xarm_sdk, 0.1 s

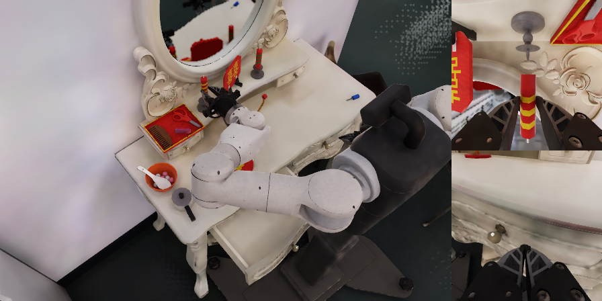R 229 -280 73, 79 29 -54, 34 -94 0, 0. L 593 116 346, 99 0 -17, 0 100 0, 23. Camera -124 614 1357, 41 -33 -85, -63 -77 0
right.set_servo_cartesian([228.7, -280.5, 73.4, -180.0, -57.5, 20.0])
right.set_gripper_position(0)
left.set_servo_cartesian([592.8, 116.3, 345.7, -179.2, 80.1, -179.1])
left.set_gripper_position(236)

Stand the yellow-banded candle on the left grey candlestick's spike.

right.set_servo_cartesian([228.7, -280.6, 73.4, -180.1, -57.6, 20.1])
left.set_servo_cartesian([595.1, 116.0, 341.9, -179.4, 80.0, -179.3])
left.set_gripper_position(0)
